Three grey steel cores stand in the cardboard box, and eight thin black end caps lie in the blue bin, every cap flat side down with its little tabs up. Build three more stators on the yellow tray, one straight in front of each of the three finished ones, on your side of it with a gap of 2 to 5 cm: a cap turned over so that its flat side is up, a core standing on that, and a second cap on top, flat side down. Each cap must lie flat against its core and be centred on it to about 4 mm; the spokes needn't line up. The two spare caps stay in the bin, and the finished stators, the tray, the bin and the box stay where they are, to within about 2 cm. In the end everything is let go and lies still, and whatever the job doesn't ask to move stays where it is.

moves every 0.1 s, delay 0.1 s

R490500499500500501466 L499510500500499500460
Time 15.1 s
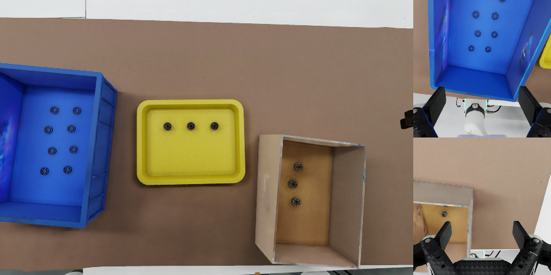C585 R618640269501599489600499500088e605578158 L386629255503598482599500513088e391579151

R480500499500500502466 L499519500500498500460
R466501498500500504467 L498534499501495500460
R454501497500501506482 L497544499501492501470
R447501495500501510500 L496550496501488501485
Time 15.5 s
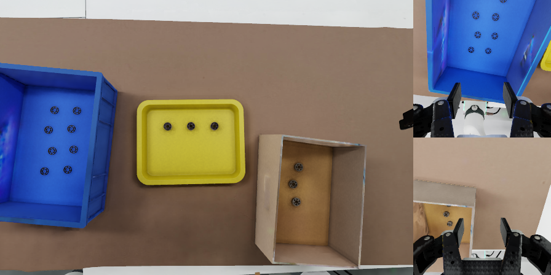C585 R612640269499599489600501501055e604578158 L386636256503598482599500516046e391579151

R445500493500502512500 L496551493502485501494
R446500491500502515500 L495550491502482502500
R446499490500502517500 L495548490503479502500
R446499489500502519500 L495546488504476502500
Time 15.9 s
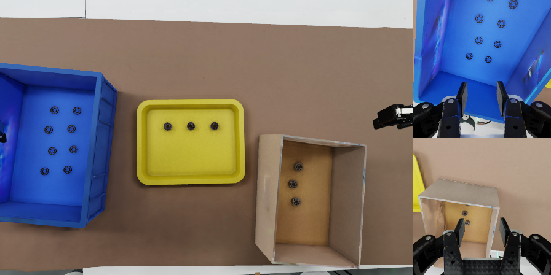C585 R598641269489599488599511502055e603578158 L386650257503598483596502528040e391579150

R446498489501502520500 L496546488504474502500
R446497489501502521500 L496545488505473501500
R446497490502501521500 L497545488505473501500
R447497490502501522500 L498545489505473501500
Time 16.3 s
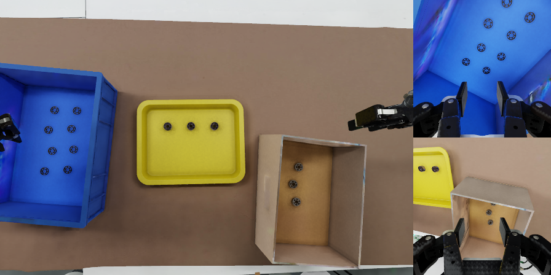C585 R581641268468594487595532500055e603578157 L384667257503599486584505554040e391579149

R447498490502500522500 L498545489504473501500
R447498490502500522500 L499545489504472501500
R448498490503500522500 L499545490504472501500
R448498490503500522500 L499545492504472501500
